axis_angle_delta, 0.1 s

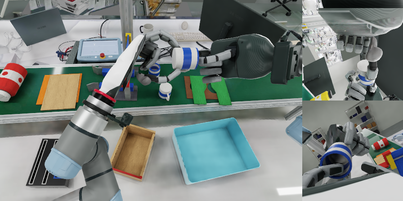R 538 -132 503, -1 100 0, 87 1 -50, 30, tips -27 95 208, -25 144 211, -33 93 138, -54 91 136, -77 93 132. L 516 -73 520, 3 -100 0, 86 3 50, 52, tips 5 91 203, 7 164 203, 21 107 130, 41 110 127, 63 116 119. Camera 182 11 825, 56 -6 -83, -4 -100 5

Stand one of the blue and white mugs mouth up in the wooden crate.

right position: 0.0 0.5 0.1; rotation: 0.47 -0.32 0.82 0.1; gripper: 3.0
left position: 0.0 0.0 0.0; gripper: 0.0; thumb: 0.0 -0.1 0.0; index: 0.0 0.0 0.0; middle: 0.0 0.0 0.0
